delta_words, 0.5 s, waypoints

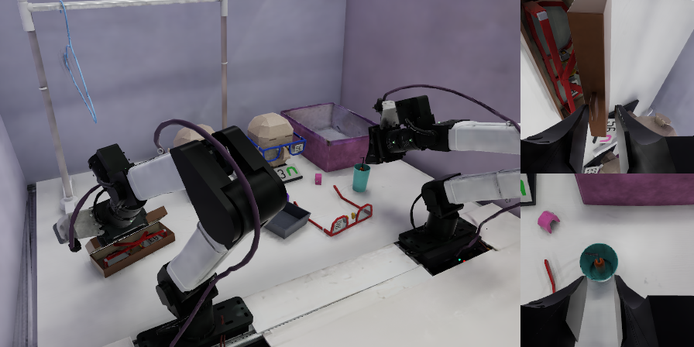R 321 487 965, -37 47 80, 91 0 42, 24. L -292 507 683, -48 75 46, -54 -67 52, 26. Camera 610, 0 49 87, 100 -1 0

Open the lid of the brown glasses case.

L right 6 down 5 tipnear 1 cw 1 tipright 1 close 1
